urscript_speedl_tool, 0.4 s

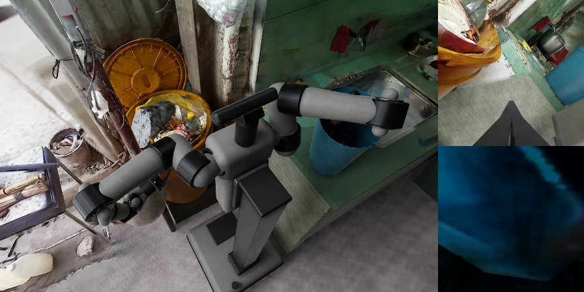R 499 922 627, 32 93 -18, -68 36 64, 72. L -221 970 525, 69 0 73, 46 -77 -44, 0. Base. Camera 991, -1 83 55, 100 1 0

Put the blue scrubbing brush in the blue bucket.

speedl(in_tool([0.004, 0.004, 0.017, -0.03, 0.04, 0.02]), a=5) # right
rq_move(168) # right
speedl(in_tool([0.000, 0.000, 0.000, 0.00, 0.00, 0.00]), a=5) # left
rq_move(255) # left
set_base([0.000, 0.000, 0.000])
